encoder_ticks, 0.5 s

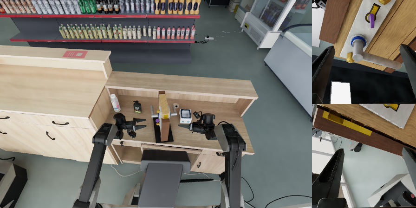R joints 5 127 -64 -34 62 22, 443 -152 211, 31 92 -26, 45 -38 -81, 70. L joints -9 153 -84 -67 -74 163, 484 96 177, 12 -99 0, 89 11 -45, 79. Camera -59 5 1013, 65 1 -76, 1 -100 0
2106,3491,1320,1666,2758,2304,70,1948,3786,1087,1290,1207,3900,79

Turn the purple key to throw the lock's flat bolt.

2106,3491,1320,1668,2754,2304,70,1969,3770,1142,1256,1184,3901,80
